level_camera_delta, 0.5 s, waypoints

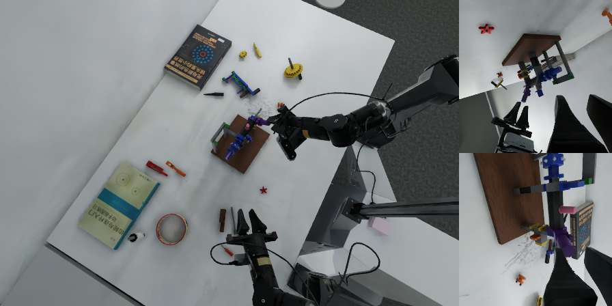R 135 690 279, -59 70 39, -52 -71 48, 28. L 47 698 1, -19 47 86, -94 -35 -2, 29. Camera 876, 0 97 26, 100 0 0

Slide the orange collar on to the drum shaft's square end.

R516492499498504499501 L500500500500500500499
